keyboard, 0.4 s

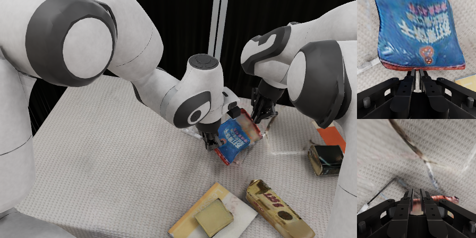R 256 747 720, -21 98 -6, 30 0 -95, 13. L 94 751 606, 11 99 6, 49 -1 -87, 6. Camera 819, 0 72 69, 100 0 0

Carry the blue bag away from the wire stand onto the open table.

R> a14 r6 s52 e8 x1 L> a26 r6 s29 e8
